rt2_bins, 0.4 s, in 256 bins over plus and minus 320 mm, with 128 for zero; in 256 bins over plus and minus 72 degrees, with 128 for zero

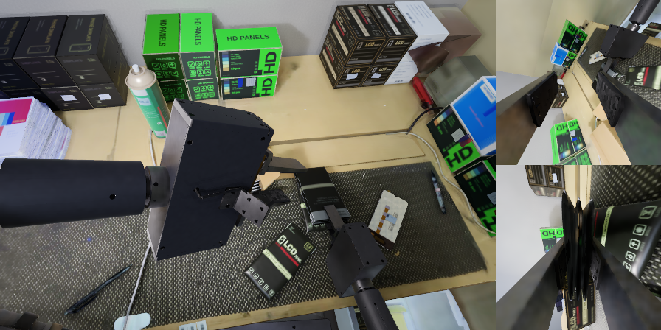R 484 -134 77, 94 8 -33, -33 -2 -94, 20. L 457 23 342, 22 -84 -50, -52 33 -79, 43. Camera 334 91 630, 46 -6 -89, -5 -100 4

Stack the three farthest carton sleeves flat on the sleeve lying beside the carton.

0 126 128 122 128 141 128 204 128 128 128 128 128 128 132
